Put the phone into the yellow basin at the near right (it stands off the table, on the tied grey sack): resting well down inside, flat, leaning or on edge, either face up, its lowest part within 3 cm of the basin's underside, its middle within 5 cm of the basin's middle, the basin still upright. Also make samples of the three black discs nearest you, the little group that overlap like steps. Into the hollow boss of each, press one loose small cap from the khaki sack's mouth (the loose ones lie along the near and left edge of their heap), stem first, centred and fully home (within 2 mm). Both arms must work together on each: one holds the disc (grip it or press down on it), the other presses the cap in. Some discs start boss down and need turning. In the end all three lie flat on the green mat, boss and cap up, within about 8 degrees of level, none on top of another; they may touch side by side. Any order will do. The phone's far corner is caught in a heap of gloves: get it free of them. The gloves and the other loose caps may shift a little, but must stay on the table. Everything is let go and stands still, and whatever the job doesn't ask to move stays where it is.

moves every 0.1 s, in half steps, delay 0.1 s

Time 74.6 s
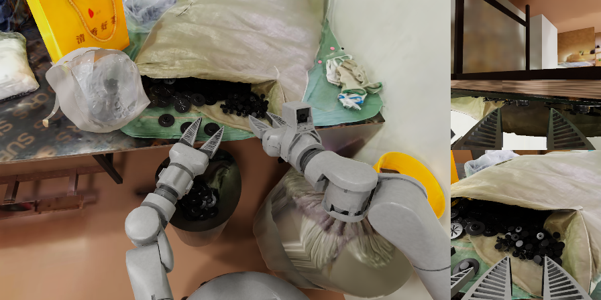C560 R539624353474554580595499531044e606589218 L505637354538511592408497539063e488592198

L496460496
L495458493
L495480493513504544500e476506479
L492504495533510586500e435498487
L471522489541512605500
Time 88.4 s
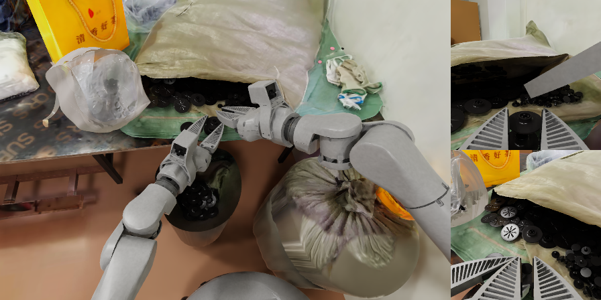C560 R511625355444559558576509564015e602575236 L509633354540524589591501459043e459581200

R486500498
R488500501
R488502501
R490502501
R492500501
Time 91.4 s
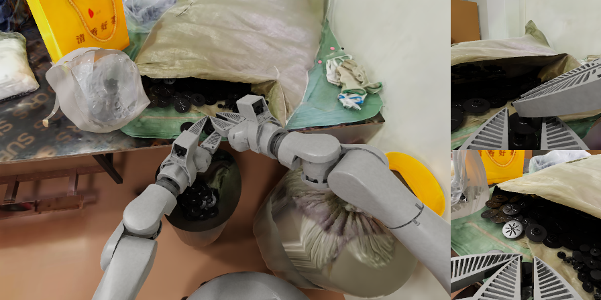C560 R508630355446555564576499565015e602579232 L510633354540524589591501459043e459581200

R500508496
R500508496
R500506496
R500506496
R500506496
R500506496
R500506498
R500506500
R500506500
R500506498
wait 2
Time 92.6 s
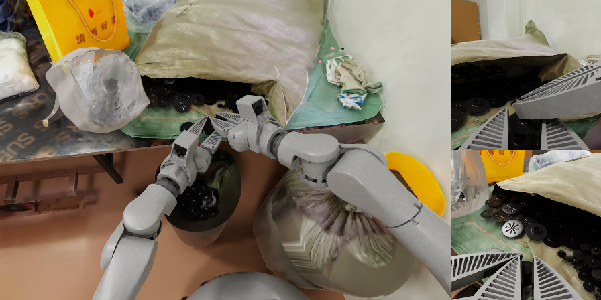C560 R508631355446555564576499565015e601579232 L510633354540524589591501459043e459581200

hold
R500502500500500498514
R500502500500500498507
hold
R504500502
hold
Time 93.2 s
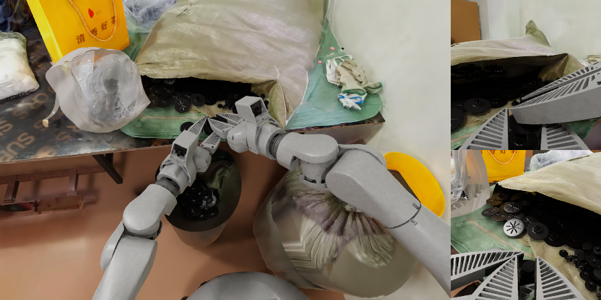C560 R507631354446555563576499565022e601579232 L509633354540524589591501459043e459581200

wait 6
R500496500
R500492500
R500486502
R500482502
R500478500490502495500
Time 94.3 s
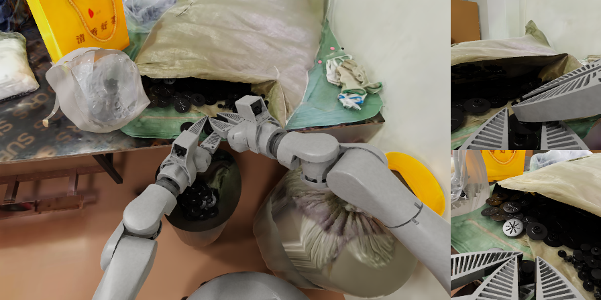C560 R508631354447556564576498565022e601578232 L510633354540524589591501459043e459581200

R500474500481502488500
R497470506487502493484
R497474510496502502484
R497488506
R498492504497500506505
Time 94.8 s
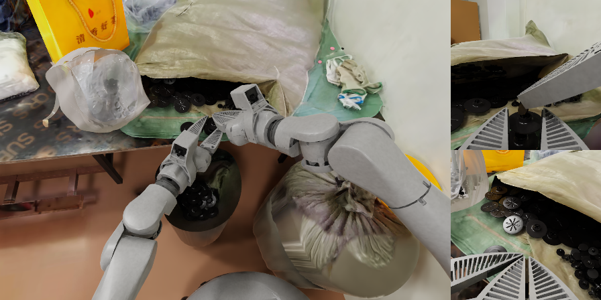C560 R508628354452564559576496565001e597573237 L509633354540524589591501459043e459581200

R498490504497500506505
R498490504
R498490504
R500492504
R500500502
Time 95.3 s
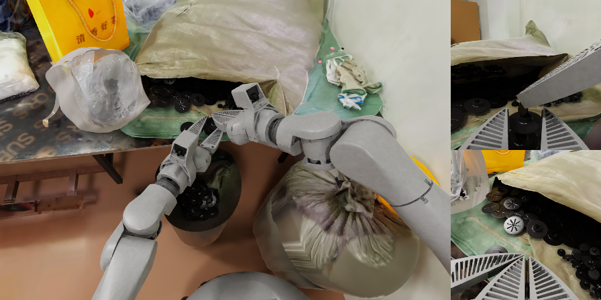C560 R508628354451564559576498566002e597573237 L509633354540524589591501459043e459581200

R500506502
R500512500
R500514498
R500516496
R502518496
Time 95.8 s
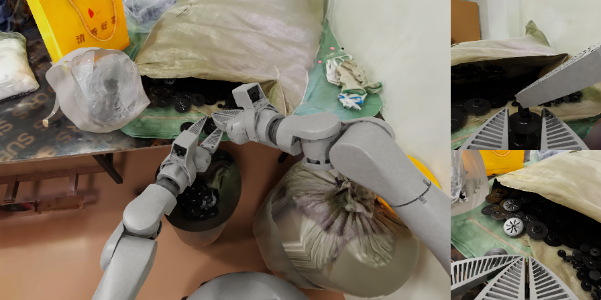C560 R507628355450563559576500565002e597573237 L509633354540524589591501459043e459581200

R502516496
R502518496
R502520496
R503520494
R503518494
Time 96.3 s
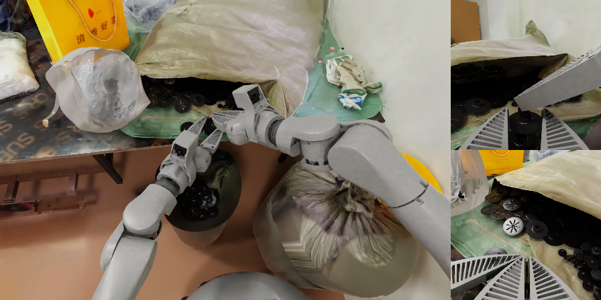C560 R507629355449563559576501565003e597573237 L509633354540524589591501459043e459581200

R503518492
R503506494
R503492494
R503482494 L474502501500484500490
R502474498 L447504502502468500490
R534474502 L444512496502466500490
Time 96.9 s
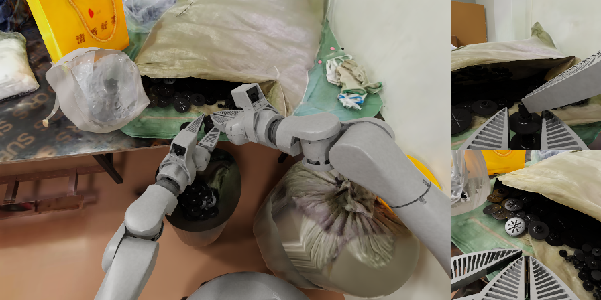C560 R507627354450564558576500566004e598573237 L505632355533523592594502466043e460582199

R560474501 L451518493500468500490
R557488498 L464512494500478500490
R554494484502504500540 L468510495500478500490
R559488472504508502540 L454510497500472502490
R555496472504508500540e535538459 L466510496500478500490
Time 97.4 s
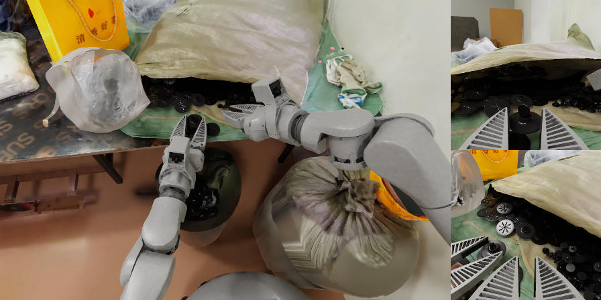C560 R518621353450562561577499564030e606576235 L493633355508521597600502491043e464586194

R552500463504508502540e533540453 L466510496500478500490
R559494458506510503529 L454510499502474500490
R555498460504508502512 L460508498502476500490
R553500457504508502500 L460506500502476500490
R559494456506510505500 L454502501502472500490
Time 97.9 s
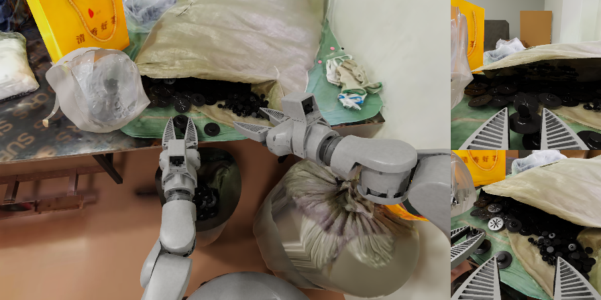C560 R531616346453557568582499558078e616584224 L483635355488520597599503512043e470589194

R553498457504508502500 L460504502502476500490
R527504473 L466506502502476500490
R509504489 L460510502502474500490
R504504496 L478516502502484500490
R504502500 L490522501
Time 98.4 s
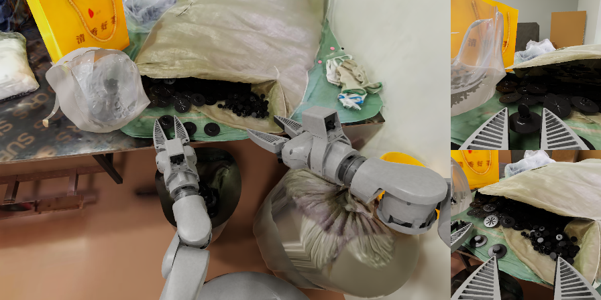C560 R538615340455554571584499554078e621589216 L472637355467519593594502533043e477589200

L496520502
L500516502
L504506500500500500514
L504500500500500500505
L504496500500500502511
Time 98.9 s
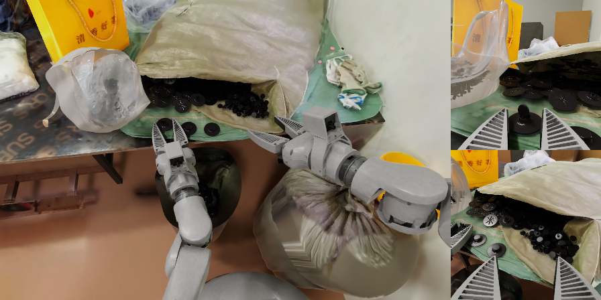C560 R539616340455555571584499554078e621589216 L471640355466518592594502535048e479588203

L502498498498500502506
L502498498498502500505
L500500496
L502490486
L507478477
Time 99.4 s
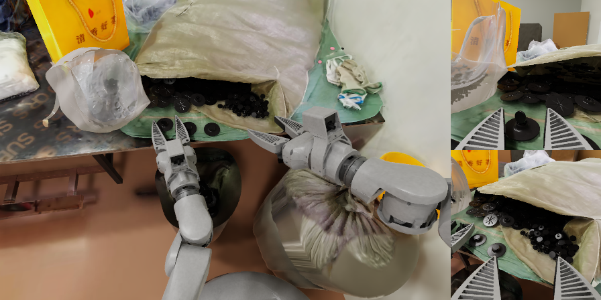C560 R539616340455555571584499554078e621589216 L472637356466518592594502534055e479589201

L517474458e499526439
L526474444e504528430
L527486451
L527486451488506499540
L530480447480512498540
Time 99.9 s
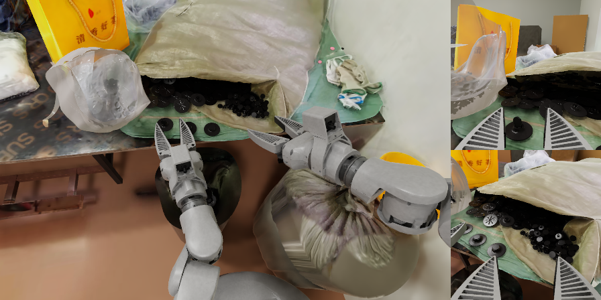C560 R539616340455555571584499554078e621589216 L478629347467519593594501533063e477593189

L521484458484510500538
L523486456480514500520
L530478449472518495510
L532470447472520497500
L531476455476518497500
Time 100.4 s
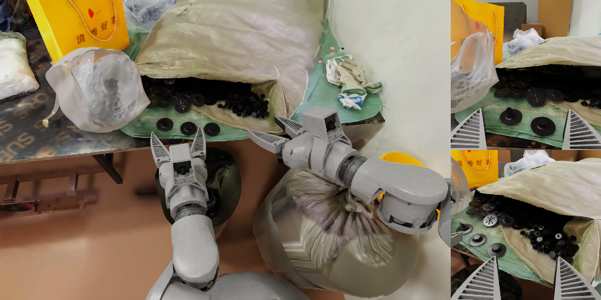C560 R539616340455555571584499554078e622589216 L485623336480537591598503521109e470593178

L524482464480514498500
Re510496503 L512490479490508499500
Re510496503 L508490485492506501500
L510492481490508499500
R491508491 L510488483490508499500
